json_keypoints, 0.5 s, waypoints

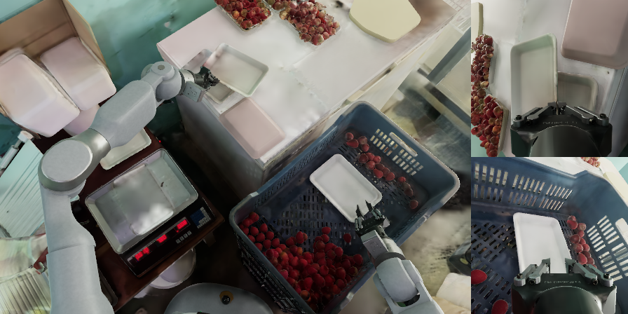R 480 -370 238, 76 10 -64, 51 -70 50, 25. L 813 155 259, 58 -37 -72, -68 26 -68, 4. Camera 156 -39 1283, 36 7 -93, 20 -98 0
{"right": {"points": [387.8, -381.9, 314.5, 468.3, -354.5, 226.9, 491.0, -385.6, 249.4]}, "left": {"points": [742.9, 199.7, 346.0, 804.6, 158.1, 251.1, 820.7, 151.9, 267.2]}}

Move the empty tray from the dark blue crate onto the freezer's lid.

{"right": {"points": [401.7, -302.2, 277.3, 477.9, -291.3, 182.7, 502.3, -315.4, 209.5]}, "left": {"points": [755.2, 262.4, 341.4, 810.2, 216.8, 244.4, 824.8, 209.2, 258.7]}}
